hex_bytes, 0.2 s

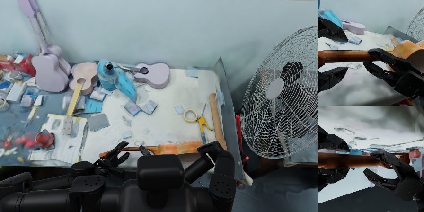R -89 1140 348, -68 -1 73, 0 -100 -1, 41. L -168 1133 348, 56 47 68, 3 81 -59, 69. Camera 1249, 1 87 49, 100 -1 0

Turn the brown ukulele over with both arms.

800800800800800800FFF8057F87F59568039155A0
